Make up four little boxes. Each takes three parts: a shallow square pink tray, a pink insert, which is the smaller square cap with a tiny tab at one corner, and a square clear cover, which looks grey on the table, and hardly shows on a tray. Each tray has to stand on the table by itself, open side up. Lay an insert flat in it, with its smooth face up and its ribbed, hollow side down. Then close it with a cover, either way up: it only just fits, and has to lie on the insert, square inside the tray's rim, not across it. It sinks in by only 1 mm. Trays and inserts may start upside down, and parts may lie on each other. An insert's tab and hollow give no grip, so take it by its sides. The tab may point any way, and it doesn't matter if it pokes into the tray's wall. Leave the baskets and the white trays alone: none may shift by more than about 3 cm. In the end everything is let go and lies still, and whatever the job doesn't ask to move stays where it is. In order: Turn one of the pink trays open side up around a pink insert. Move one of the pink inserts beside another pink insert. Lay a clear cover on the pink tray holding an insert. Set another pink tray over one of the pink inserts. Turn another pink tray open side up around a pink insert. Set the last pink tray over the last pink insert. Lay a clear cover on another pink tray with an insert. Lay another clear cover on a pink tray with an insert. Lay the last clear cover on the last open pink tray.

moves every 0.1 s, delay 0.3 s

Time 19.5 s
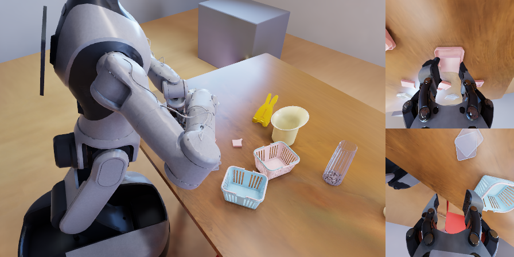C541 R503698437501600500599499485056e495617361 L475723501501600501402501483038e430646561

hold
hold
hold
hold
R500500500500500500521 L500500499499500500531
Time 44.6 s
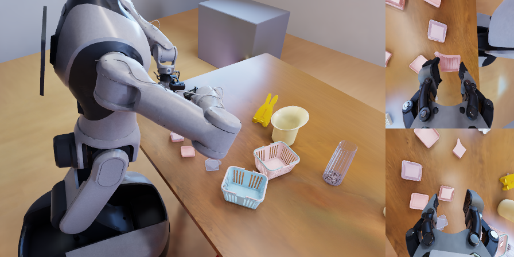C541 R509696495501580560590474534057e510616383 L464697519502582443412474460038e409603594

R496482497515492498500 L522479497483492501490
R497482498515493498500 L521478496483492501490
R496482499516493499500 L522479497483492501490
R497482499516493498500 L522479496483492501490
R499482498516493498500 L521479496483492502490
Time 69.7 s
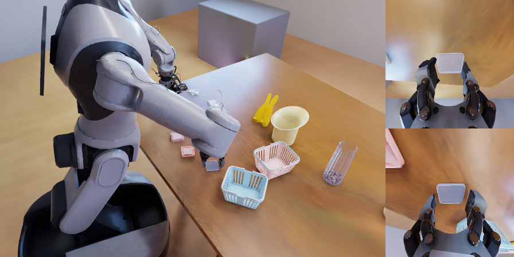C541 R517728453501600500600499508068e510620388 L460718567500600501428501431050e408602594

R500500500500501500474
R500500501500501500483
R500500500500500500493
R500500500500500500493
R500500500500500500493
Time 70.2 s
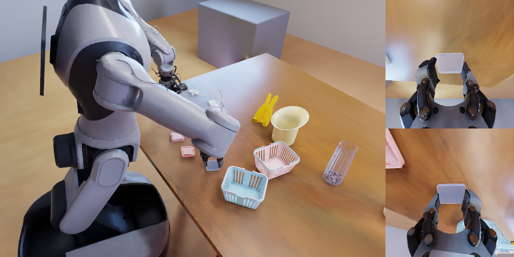C541 R517728453500600500600500507050e510620388 L460718567500600501428501431050e408603594

R500491500 L507500487500496500490
R500482500 L514499474500492500490
R501483501 L514499474499494500490
R496484507 L513500474499494500490
R488482511 L515500472500491500490
R489484512 L512500475500494500490
R484490516 L511500478500495500490
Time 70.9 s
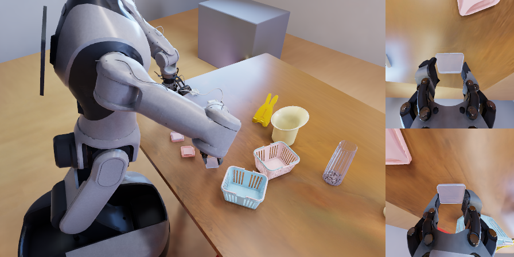C541 R516723453500600499600500507050e511618387 L464717559500600501435501424049e413605593

R477494521 L512500476500493500490
R471495525 L514499474499494500490e513515492
R470497524 L513500476500494500490e512516492
R471498523 L512502477500493500490
R472499522 L511502477499494500490
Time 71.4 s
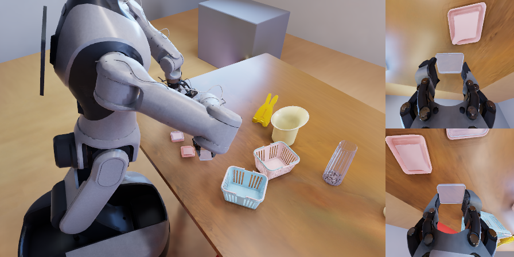C541 R508718460501600499600499506050e512618391 L471717547500600501445501417049e422610591

R479499517 L508501484500495500490
R484504512 L505505489500497500490
R488507509 L504509492500498500490
R490509507500499500490 L503510494
R492508506 L502508495500498500490
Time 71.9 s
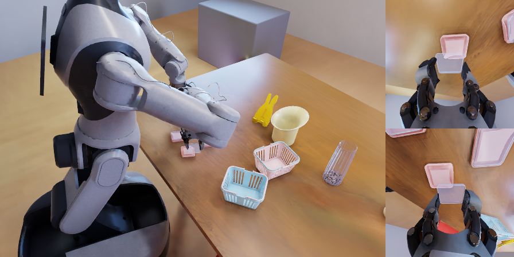C541 R496717470501600500600499507050e512622400 L477717537500600501454501411049e428616587

R494506505 L501506496
R495505504500499500504 L501506496
R495505504 L502505496500499500490
R495505504500500500490 L501505496
R495505504e501499509 L501505496500498500490
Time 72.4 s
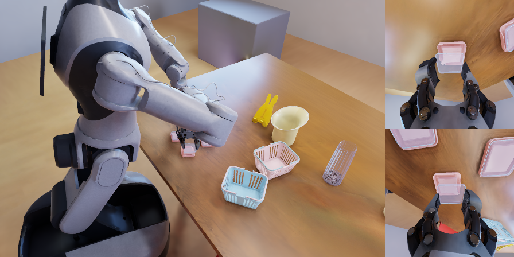C541 R492720473500600500600500508050e512625404 L478720534500600501456501410049e430618585

R497504502e502497507 L501504497
R500501501500499499504 L500502499
R502500500
R501500500500500500490
hold
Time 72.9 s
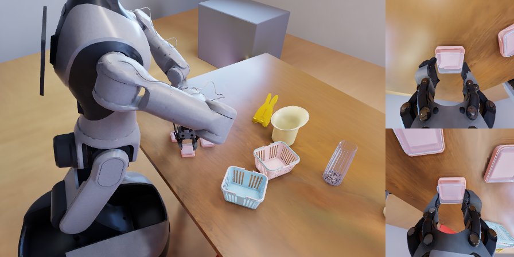C541 R490722474500600500600500508050e511625407 L479722533499600501457501409049e432620583

R501500501500500500504
hold
R501500501500500500490
hold
hold
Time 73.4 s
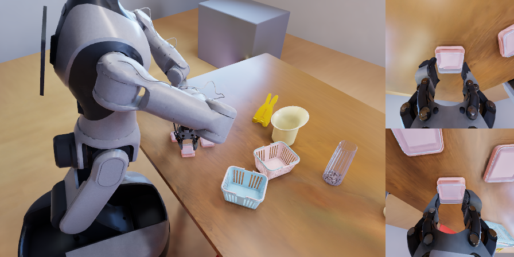C541 R490722474500600499600500508050e512625407 L479722533500600501458501409049e432620583

R500502500500500500504 L501503500
R500505499 L501505499
R499507499500500500490 L500507499
R498508498 L500507499
R498506499 L499505500
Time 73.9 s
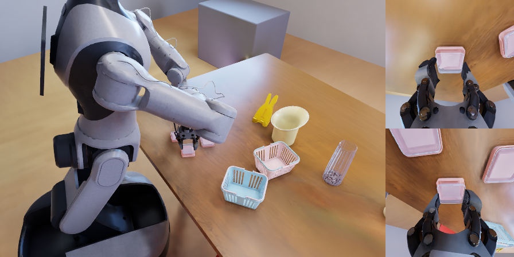C541 R491723475501600500600499508050e512625407 L479723533500600501458501409049e432620583

R499503499500500500504 L499502499
hold
R499501499500500500490
R499501498
R498501498
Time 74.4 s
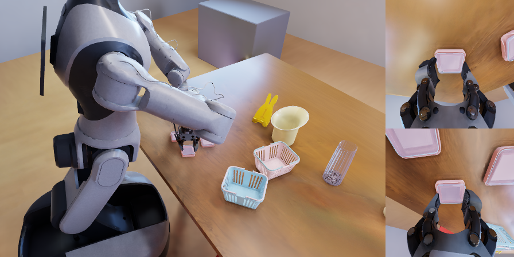C541 R491725475501600500600499508050e511626407 L479725533500600501459501409049e432621583

R498501499499500500504
hold
R499501499500500500490
hold
hold
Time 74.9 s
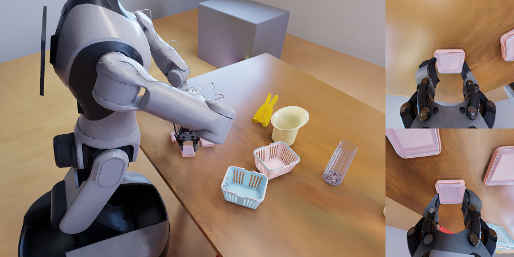C541 R490725475501600500600499508050e511626407 L479725533500600501458501409049e432621582

R500500500500500500504
hold
R500500500500500500514 L500500501500500500514
R500500500500500500514 L500500501500500500514
R500500500500500500510 L500500501500500500511
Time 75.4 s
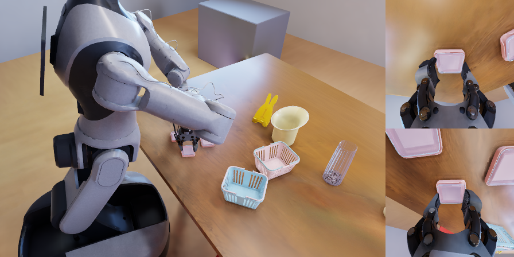C541 R490725474501600500600499508050e511626407 L479725533500600501458501409049e432621582

hold
hold
hold
hold
hold
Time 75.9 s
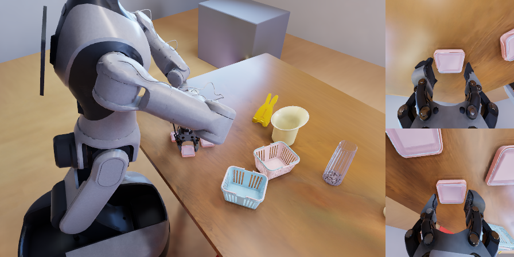C541 R490725474501600500600499508062e511626407 L479725533500600501458501409062e432621583

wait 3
R501491500500500500523 L500490500499500499523
R501482500500500500523 L500480500499501499523
R503474499505501500515 L498471502496504495515
R506470497510501500500 L497468504493507490500
R509469492513502501500 L494470508491509488500
R511469490515502501500 L493471507491509488500
R512471488516503501500 L493472508491509487500
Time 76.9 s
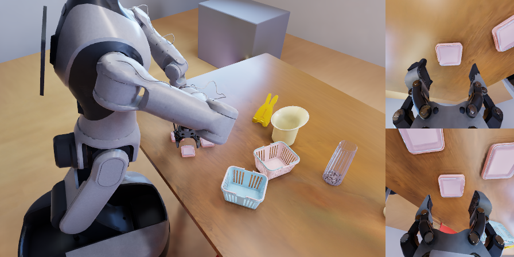C541 R490718474501600504600499508085e512623402 L478717533504600497454499411084e427616586

R512472487516503501500 L493473508491509487500
R512473487516503501500 L492474509491508488500
R512473488516503500500 L493474509491509488500
R512473487516504500500 L493475509491509488500
R511473487516504501500e466488454 L493475510492508488500
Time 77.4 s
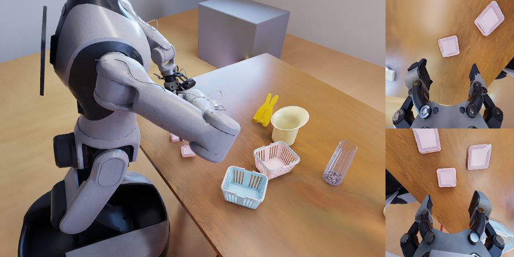C541 R494704470499595531600499505085e507615378 L475704537524594477438497421084e406604594

R512473487515503501500 L493475509492508488500
R511475486515503501500 L493475509491509488500
R507485490509503500500 L496485507495505493500
R503496494 L499496506
hold
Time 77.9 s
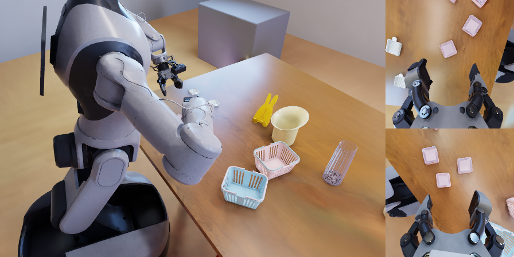C541 R499690466500582557600500501085e494608357 L471691540537582456425499434084e389594594

hold
hold
hold
hold
hold
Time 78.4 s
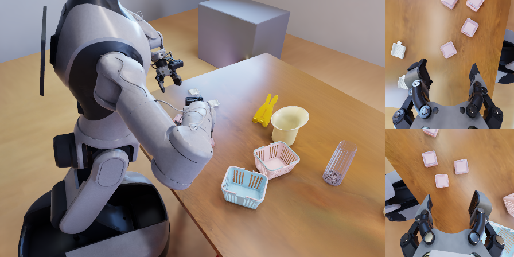C541 R501688464501579561600500498085e489606353 L470689542539579454423500436084e386591593

hold
hold
hold
hold
hold
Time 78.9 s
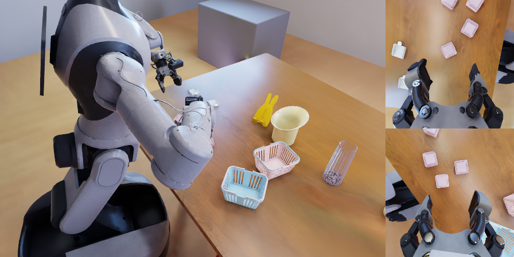C541 R501688464501579561600500498085e489606353 L471688542539579454423500436084e386591593

hold
hold
